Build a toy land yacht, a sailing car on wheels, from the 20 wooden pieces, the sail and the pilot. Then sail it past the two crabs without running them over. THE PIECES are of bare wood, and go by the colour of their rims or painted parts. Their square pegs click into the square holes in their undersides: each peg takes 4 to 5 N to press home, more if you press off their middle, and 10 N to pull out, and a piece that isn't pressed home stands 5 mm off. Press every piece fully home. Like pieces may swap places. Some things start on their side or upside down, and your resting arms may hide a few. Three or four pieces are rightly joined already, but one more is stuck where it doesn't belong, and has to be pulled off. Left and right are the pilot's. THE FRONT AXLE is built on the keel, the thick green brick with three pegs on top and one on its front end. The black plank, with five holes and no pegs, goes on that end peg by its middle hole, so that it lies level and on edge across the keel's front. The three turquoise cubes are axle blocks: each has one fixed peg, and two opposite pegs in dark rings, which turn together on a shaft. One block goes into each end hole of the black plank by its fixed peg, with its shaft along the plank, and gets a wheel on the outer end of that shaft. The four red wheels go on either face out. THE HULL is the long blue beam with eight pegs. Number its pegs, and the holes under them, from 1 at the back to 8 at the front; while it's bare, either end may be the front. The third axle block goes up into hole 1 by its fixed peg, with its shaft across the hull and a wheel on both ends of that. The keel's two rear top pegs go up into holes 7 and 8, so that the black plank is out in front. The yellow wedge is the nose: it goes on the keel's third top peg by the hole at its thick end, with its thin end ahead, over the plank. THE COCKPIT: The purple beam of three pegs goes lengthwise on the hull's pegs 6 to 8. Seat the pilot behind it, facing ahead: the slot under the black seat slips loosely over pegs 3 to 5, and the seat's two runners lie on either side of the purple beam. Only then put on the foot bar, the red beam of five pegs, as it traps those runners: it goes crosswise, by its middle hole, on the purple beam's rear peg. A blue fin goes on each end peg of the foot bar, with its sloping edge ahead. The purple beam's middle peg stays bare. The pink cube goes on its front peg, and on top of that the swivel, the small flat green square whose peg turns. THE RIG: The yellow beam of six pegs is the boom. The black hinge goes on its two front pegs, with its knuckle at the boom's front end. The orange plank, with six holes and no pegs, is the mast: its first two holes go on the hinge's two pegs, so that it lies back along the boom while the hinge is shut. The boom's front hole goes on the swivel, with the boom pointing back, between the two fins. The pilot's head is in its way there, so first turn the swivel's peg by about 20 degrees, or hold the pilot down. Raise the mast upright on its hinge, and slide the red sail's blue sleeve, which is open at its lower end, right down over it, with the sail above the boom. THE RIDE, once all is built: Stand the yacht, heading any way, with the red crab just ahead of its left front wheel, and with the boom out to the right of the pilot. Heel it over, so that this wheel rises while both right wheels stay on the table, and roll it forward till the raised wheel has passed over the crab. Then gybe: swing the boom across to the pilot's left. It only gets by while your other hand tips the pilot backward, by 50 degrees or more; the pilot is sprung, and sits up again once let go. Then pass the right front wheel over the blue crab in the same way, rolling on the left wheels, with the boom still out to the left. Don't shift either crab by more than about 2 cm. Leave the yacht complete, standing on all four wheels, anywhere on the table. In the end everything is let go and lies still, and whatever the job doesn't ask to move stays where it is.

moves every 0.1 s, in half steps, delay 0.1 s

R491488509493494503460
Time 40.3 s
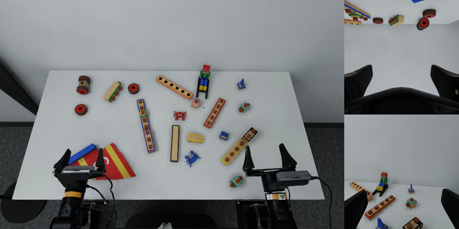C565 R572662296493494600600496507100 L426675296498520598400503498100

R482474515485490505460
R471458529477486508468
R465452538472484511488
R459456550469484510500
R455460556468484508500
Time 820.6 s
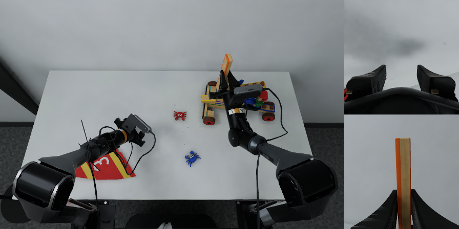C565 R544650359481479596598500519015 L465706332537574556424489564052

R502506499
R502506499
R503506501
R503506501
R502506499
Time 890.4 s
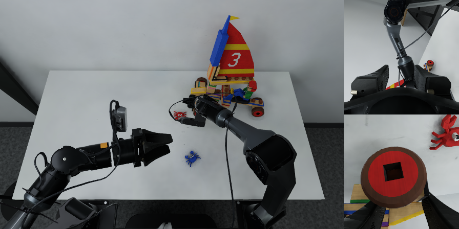C565 R531701357504586551402493518047 L496628288595517526490596473043

R498510496
R498508496
R498508496
R499508498
R501508497
R501508497
R499508498
R499508498
R501510497
R501508497
R501508497
R501508497
R501508497
R499508498
R501508497
R501508497
R495510498
R488512497
R476510500
R466510502
R455510507
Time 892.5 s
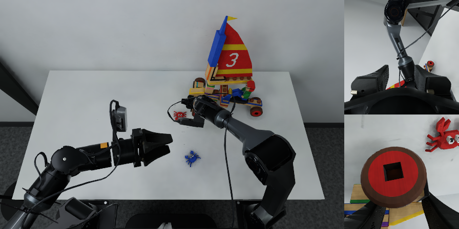C565 R529701357503586551402493516047 L496628288595517526490596473043

R451508509497500499490
R448508511
R448508511
R448508511
R450508510
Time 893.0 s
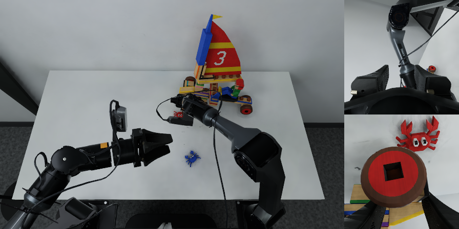C565 R518701358502586551401493515047 L496628288595517526490596473043

R450508510
R450508510
R450508510
R450508510498506501490
R450508512498506501490
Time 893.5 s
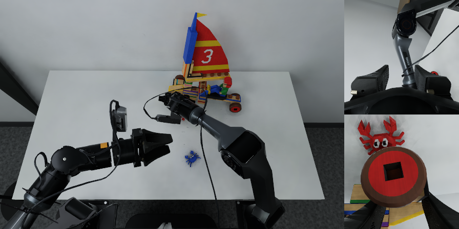C565 R506701360502586551401493514047 L496628288595517526490596473043

R452508511496506500490
R452508511496506500490
R454510510495506498490
R459514508498504496490
R466516502
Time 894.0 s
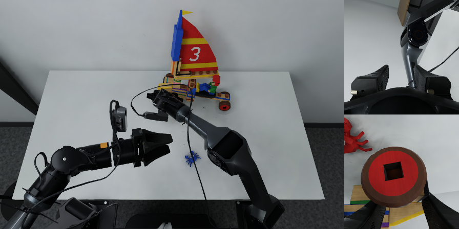C565 R494701363501586551402492516047 L496628288595517526490596473043

R481522498506504493490
R495528494511504491490
R503532492513506490490
R503534492516504491490
R506532493515506493490
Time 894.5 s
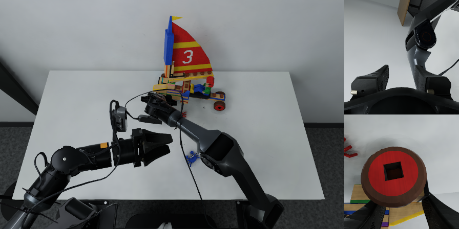C565 R490704362505582557401496515047 L496628288595517526490596473043

R506530493515506493490
R506528495516506493490
R506526495516506493490
R494520501510506493490
R484514507505506496490
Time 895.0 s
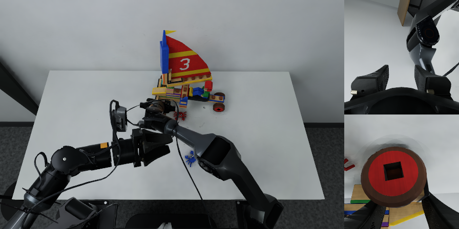C565 R489709360508575566401498514047 L496628288595517526490596473043

R480508509501506497490
R490506507501506497490
R496508506498506496490
R499508507498506496490
R497508508498506496490
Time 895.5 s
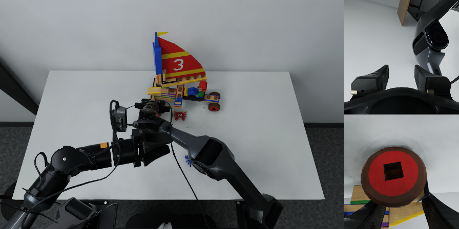C565 R483709361508574567401497515047 L496628288595517526490596473043

R497508508498506496490
R499508507498506496490
R499508507498506496490
R504508505498504496490
R511510504498504495490
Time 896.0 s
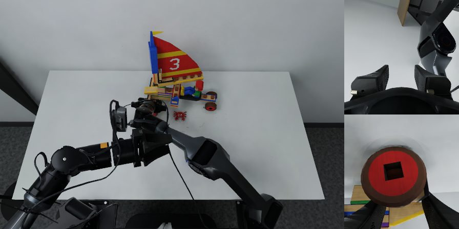C565 R480709361508574567401497515047 L496628288595517526490596473043

R512510503498506495523
R512510503498506496523
R514510502498506496515
R518518501498506495500
R520518500498506495500
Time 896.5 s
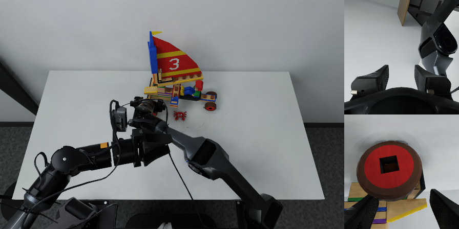C565 R479708362507573567401497514069 L496628288595517526490596473043

R518518501498506495500
R518518501498506495500
R518516501498506495500
R518516501498506495500
R518516501498506495500
R518516501498506495500
R518516501498506495500
R518516501498506495500
R513514500498504495500
R511512499
R508510498
R506508499
R506508499
R507506501
R507506501
R507506501
R506506499
R506506499
R506506499
R507506501
R507506501
R504506500
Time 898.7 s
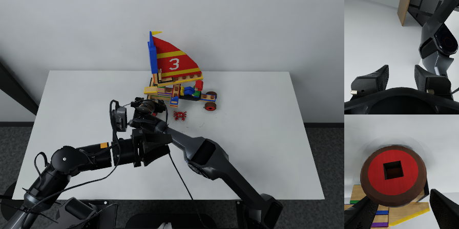C565 R480709362509574567401498515069 L496628288595517526490596473043

R504504500
R504504500
R504504500
R504504500
R504504500
R504504500 L503502501507504510500
R502504499 L505504502511508519500
R502502499 L506508508517508532500
L505516511520510539500
L499522522521506545500
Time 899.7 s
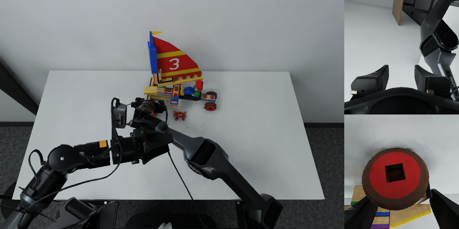C565 R480710362510574567401499516069 L495626288594523525481596482043

L494524531522504547500
L488524541520498548500
L483522550522494547500
L477522556521490545500
L474522564521488545500
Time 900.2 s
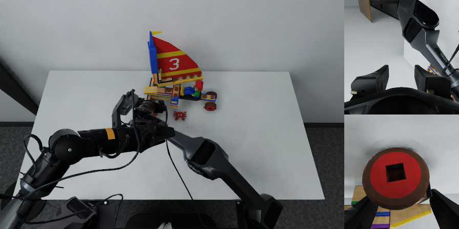C565 R480710362510574567401499516069 L494628295583548529451587496043

R497480479 L470514569522484543500
R495458460 L468512574521482541500
R498458461 L477510555514486531500
R495444452500498500500 L479510551512486525500
R501438445499496498500 L479508551512486525500
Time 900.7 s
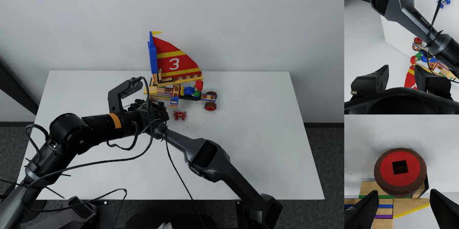C565 R480706357511574566401500516069 L489629307565562544430572502043

R506434436498496496500 L478506558512484527500
R517436431496492495500 L476506564513482529500
R527444428493488494500 L474506569515480528500
R529454434490486493500 L476506564514482526500
R540456444491486495483 L477506565514480526500
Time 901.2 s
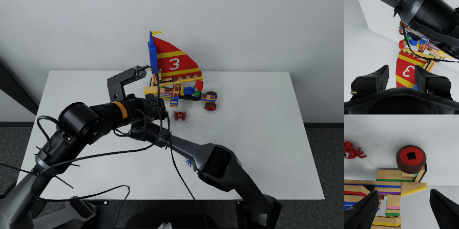C565 R483694345511575565401504511069 L485629318549567556419558501043

R551454453491486495483 L479504569515480528500
R551458462495488498491 L479504565514480526500
R553456491499494503500 L483506563513482525500
R555458514501500506500 L484506562513482525500
R563458533504502509500 L485506564516482526500
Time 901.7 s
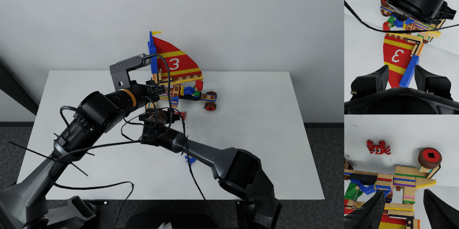C565 R494685338510577563401509506052 L482629329530568567410544496043

R545470526503502507500 L488506545511486519500
R544470524503502507500 L490506546511486519500
R551466525505502506500 L494506549512484521500
R563460528506502508500 L493508558515482524500
R548468522505502506500 L493508543510486517500
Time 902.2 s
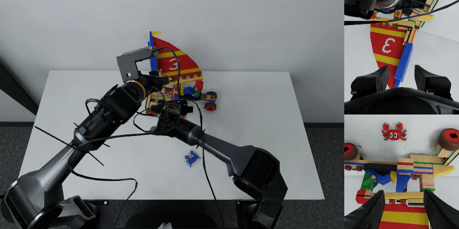C565 R505679344510576564401505510052 L481630339514565575405531491043

R548474524505502506500 L496510544511488519500
R557478529507502506500 L500512548514486522500
R569476535507502506500 L503516556516484526500
R569482541506502504500 L506520557516486526500
R559490539506502504500 L506518552515488524500
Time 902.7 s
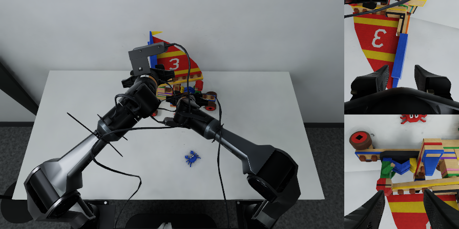C565 R518674350511575566401501515052 L482633348499559581403518485043

R548498533505500502500 L507516543514490520500
R536498525 L505510535512490517500
R523502522 L501512530508492514500
R514504520505496502500 L497510528507494510500
R507506516 L496510526505496506500
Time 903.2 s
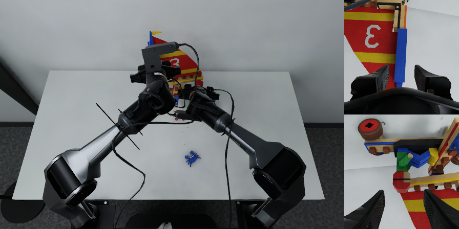C565 R527675356512574567402500518052 L484637356488553584402508481043

R505508515 L496508524504496505500
R505510515 L497506523504496505500
R505514515 L496506526506496504500
R504518514 L495506527506498504500
R503516512 L496506524506498504500
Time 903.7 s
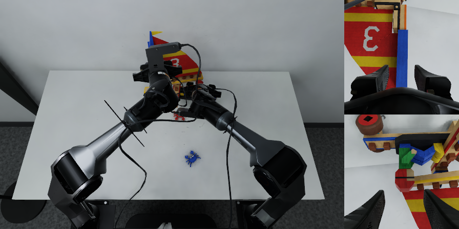C565 R529676359511573568401499517052 L485639358485552584402505480043

R500512509 L498502519506498504500
R498510505 L498500514
R497508503 L497498512
R496506502 L498496510
R498506501 L498496510
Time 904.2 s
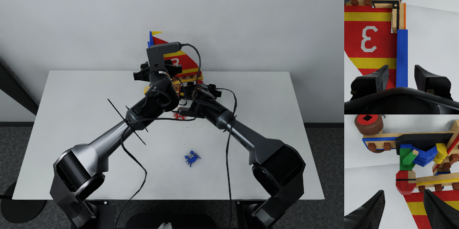C565 R529677360511573568401499517052 L485640360484551585402503480043

R498506501 L498498510
R500506500 L497498508
R500504500 L497498508
R500506500 L497498508
R500506500 L497498508
R500504500 L497498508
R500504500 L497500508
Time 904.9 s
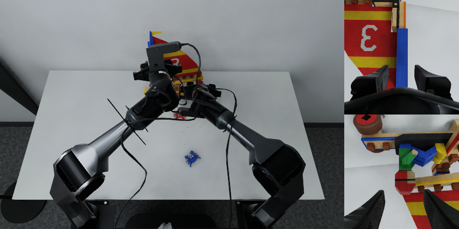C565 R529677360511572568401499516052 L485639360484550585402504479043

R500506500 L499502507
R500504500 L500502504
R500504500 L499504503
R498504501
R500504500
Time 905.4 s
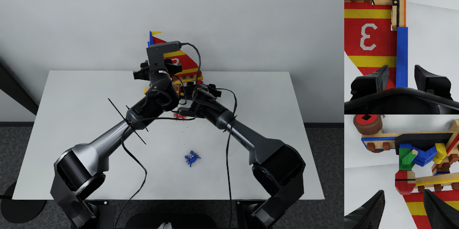C565 R529677360511572568401499516052 L485639361484549586402504479043

R500504500
R498506501
R498504501
R500504500
R500504500
R500504500
R498504501
R498504501
R500504500
R500504500
R500516509 L500504509
R499524518 L497508517
R501524517 L499506516
R502520519 L499504516
R500514520 L500502513
R498512519 L500500513
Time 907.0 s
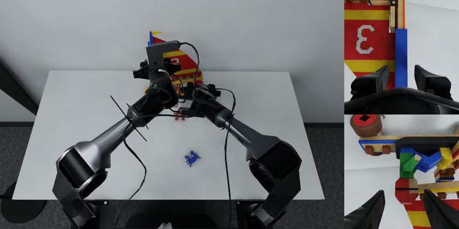C565 R530681363511573567401500516052 L484642364483549585402503479043

R498510519 L501498513
R498508519 L501498513
R498506519 L502496510
R499504516 L502496510
R498502514 L502496508
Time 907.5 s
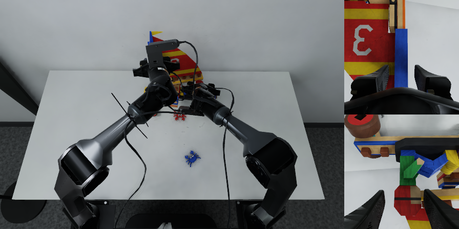C565 R530684366511573567401501516052 L483643366483549585402503479043

R496500511 L502496505
R497498508 L503496501
R496496506 L504494500
R495494504 L504494498
R495494504 L504494498
R495494504 L502494499
R495494504502500504464 L504494498499502498466
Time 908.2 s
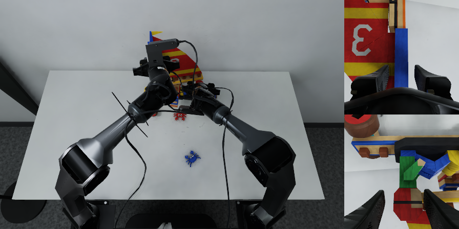C565 R530685367511573567401501516052 L483644367483549585402502479043

R495496504502500504464 L504494498499502498466
R497496503501500502479 L504494498499502498480
R499498503501502502485 L502494499499500498488
R499498503501502502485 L502494499499500498488
R497498503501502502485 L502494499499500498488
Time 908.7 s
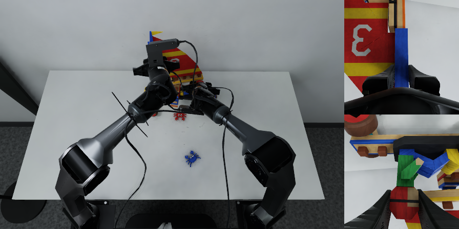C565 R530685367511573568401500516031 L483644367483549586402502479022

R499498503 L502494499
L501494497
L501494497
L501494497
L501494497
L501494497
L501494497
L499494498
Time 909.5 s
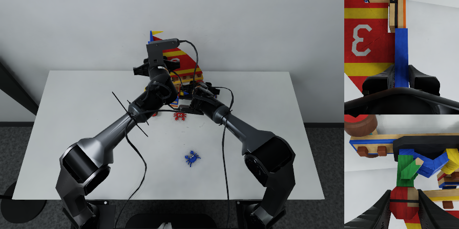C565 R530685367511573568401500516031 L483643367483549586402502480022

L499494498
L501496497
L500496496
L500496496
L500496496
L499496498
L498496496
L498496496
L501496497
L501496497
L499496498
L499496498
L501496497
L501496497
L499496498
L499498498
hold
R504504498502498514490 L501498497
R510508498504498529490 L501498497
R514508498505498540490 L501498497
R516510497505498544490
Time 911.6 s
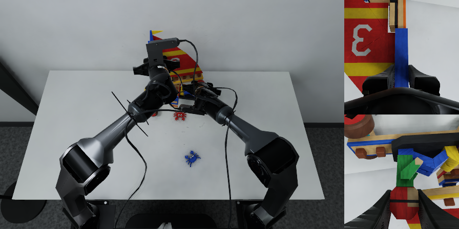C565 R531685367505572569402491516031 L483643367483549585402502479022

R518510496505498544490
R517512494506500546490
R517514494506500546490
R516516493506500546490
R517516494505500544490
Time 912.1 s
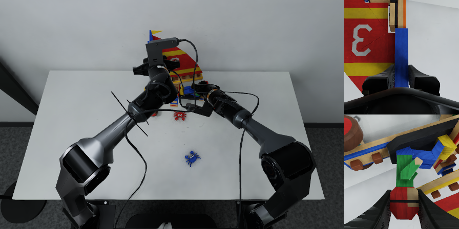C565 R534687367483567572409461515031 L483643367483549585402503479022

R517518494505498544490
R518518492504498542490
R518520492503498545490
R516520491503500545490
R514520492503500545490
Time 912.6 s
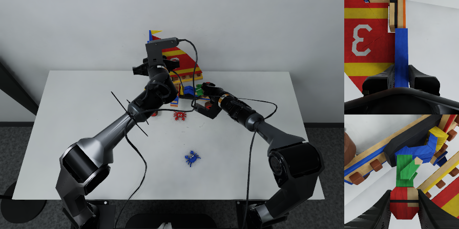C565 R538690367464556575425435512031 L483643367483549585402503479022

R509518491503500530490
R507518492502500528490
R507518492501500530490
R507518492502500528490
R507518492501500530490
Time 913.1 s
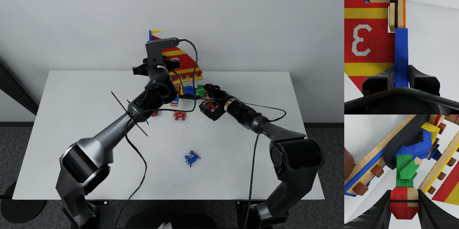C565 R540692367452544576441420510031 L483643367483549585402503479022

R507520492502500532490
R505518491503500530490
R505514491500500520490
R503512492500500509490
R501510493
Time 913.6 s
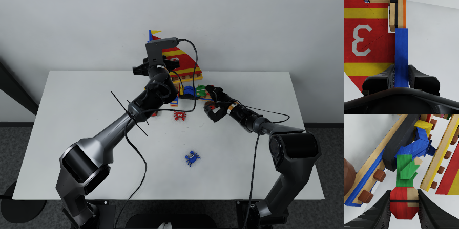C565 R540694367445534576455411508031 L483643367483549585402503479022

R501508493
R501508493
R501508493
R501508493
R501508493
R501508493
R501508493
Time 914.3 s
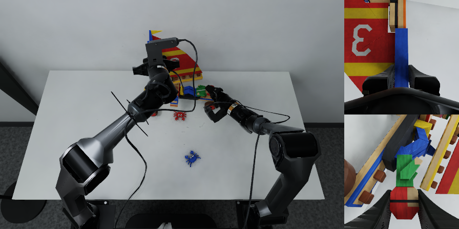C565 R540694367445533577457410508031 L483643367483549585402503479022

R500506496
R500506496
R500506496
R498506496
R498506496
R500506496
R498506496
R498506496
R501506497
R500506496
R498506496
R499506498
R499506498
R499506498
R500506496
R498506496
R499506498
R499506498 L499498503500514500490
R499506498 L498498505501526502490
R499506498 L501498506501536502490
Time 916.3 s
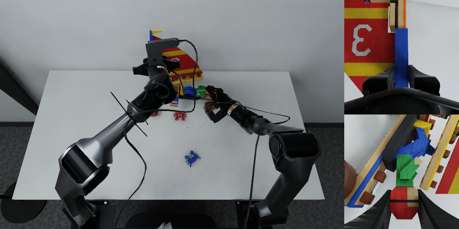C565 R540695367445533577458410508031 L483643367486549586402502482022

R499506498 L499496507502540499490
R499506498 L501496506502540499490
R501506497 L501496506502540499490
R499504498 L501496506502542499490
R499504498 L501496506502542499490
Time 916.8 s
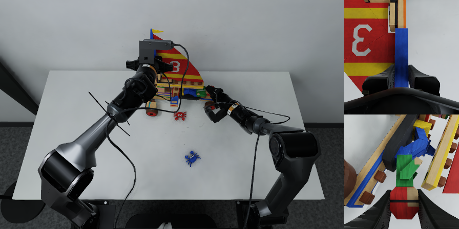C565 R540695367445533577457410508031 L482643370508549587400502509022

R499504498 L502494505502534499490
R501504497 L502496504502528499490
R501504497 L502496504502522499490
R499504498 L502496504504522498490
R501504497 L501496502504520498490
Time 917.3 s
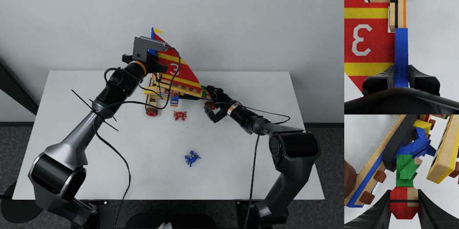C565 R540695367445533577457410508031 L481643372527549583405501530022

R501504497 L499496503502520499490
R501504497 L499496503502520499490
R499504498 L499496503501520497490
R501504497 L502496504501520497490
R501504497 L502496504501520497490
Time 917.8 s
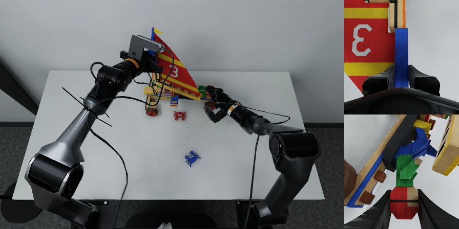C565 R540695367445533577457410508031 L481643373539549578410501544022

R499504498 L502498505500520500490
R499504498 L502500505500520500490
R501504497 L503500503500514500490
R501504497 L503500501499508498490
R501504497
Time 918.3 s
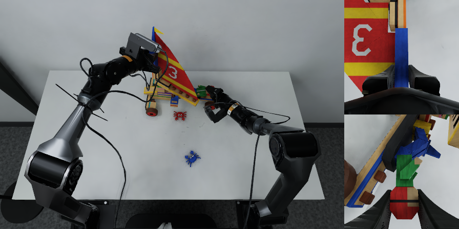C565 R540695367445533577457410508031 L481643373548548573416500554022

R499504498
R501504497
R501504497
R499504498
R499504498
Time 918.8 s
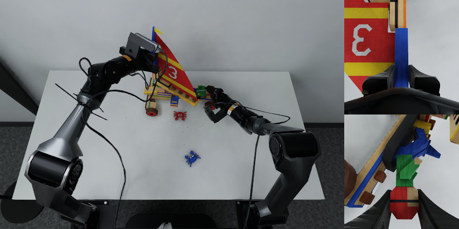C565 R540695367445533577457410508031 L481643374549548573417501555022

R501504497
R502504499
R502504499
R499504498
R499504498
R502504499
R502504499
R501504497
R499504498
R500504500
R502504499
R501504497
R499504498
R500504500
R502504499
R502504499
R499504498
R500504500
R502504499
R497498499499500487490
R494492501497500475490
R494490501494502463490
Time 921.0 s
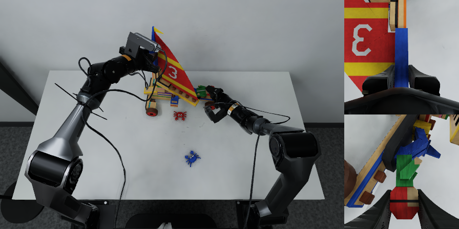C565 R541694366445533577456411508031 L481643374549548573417502555022

R490484502495502456490
R488486503494500454490
R490488502494500454490
R494492501496500467514
R498498501497500479512
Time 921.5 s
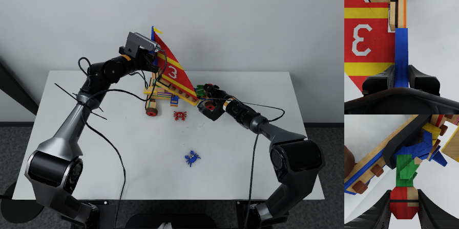C565 R539691367456549576434425511032 L480643374549548573416502555022

R500498500498500490508
R500488504
R499484507
R500480509
R500480509
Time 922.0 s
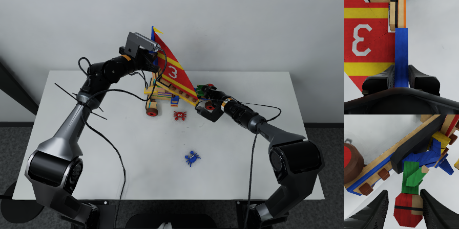C565 R539693366460554574429431512042 L480643374549548573416502555022

R500480509
R503476503
R505472498
R508470490
R511468482
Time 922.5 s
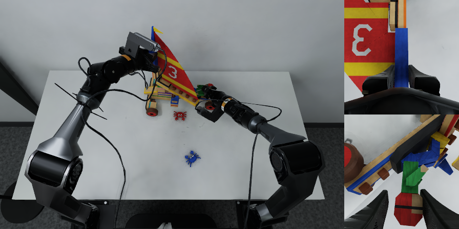C565 R539692365459554574429431512042 L480643374549548573416502555022

R513468476
R515470475
R515474484
R516476486
R517478488
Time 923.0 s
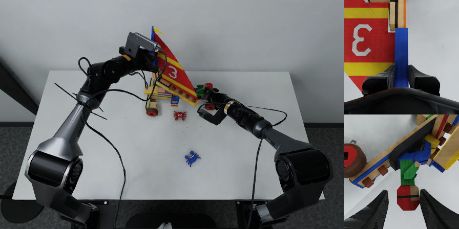C565 R540689361459554573429431511042 L480643374549548573416502555022

R517476488
R513476490
R511476491
R511476491
R511478491
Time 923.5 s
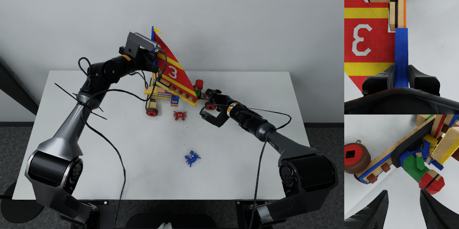C565 R542688358459554573429431511042 L480643374549548573416502555022

R510480493 L500500500500500500523
R508482498 L500500500500500500523
R507484501 L500500500500500500515
R505484502
R505484502
